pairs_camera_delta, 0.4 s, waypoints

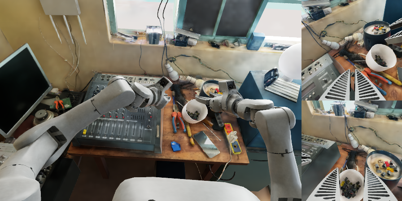R 262 -19 919, -27 -17 95, 95 -20 24, 69. L 80 -17 936, 39 -1 92, 69 67 -28, 10. Camera 888, 3 -66 -75

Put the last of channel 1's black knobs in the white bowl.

R: position x=+118 y=-66 z=+86 rotation rx=-8.8 ry=+2.8 rz=-1.8 grip=+7 | L: position x=+151 y=+51 z=+27 rotation rx=+1.7 ry=-0.1 rz=+9.0 grip=-10
